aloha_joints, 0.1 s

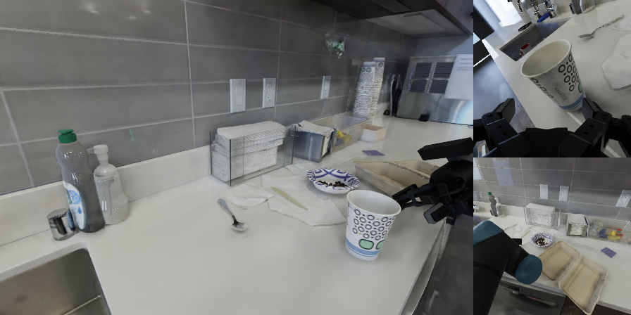R joints -247 -98 139 -72 -52 -130, 311 2 86, 31 87 -39, 75 -47 -46, 85. Camera 228 491 341, 73 -59 -35, -63 -78 0
[-4.315, -1.703, 2.432, -1.249, -0.902, -2.274, 1.00]

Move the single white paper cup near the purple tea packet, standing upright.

[-4.396, -1.670, 2.502, -1.232, -0.832, -2.542, 1.00]
